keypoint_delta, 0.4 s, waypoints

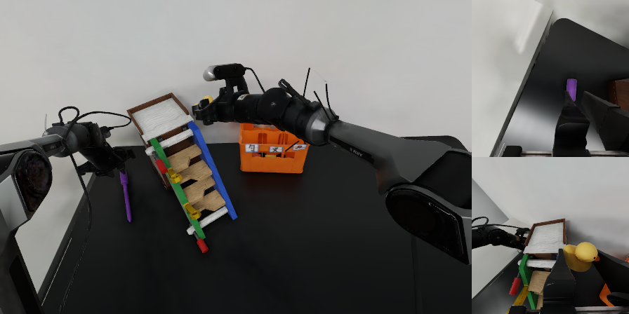R -90 369 477, -71 41 57, 70 30 65, 47. L -380 573 454, -11 95 28, 92 -1 38, 24. Camera 628, -3 76 65, 100 4 0

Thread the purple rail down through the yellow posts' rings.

R449490483500499495483461506 L505493501495499503503499507
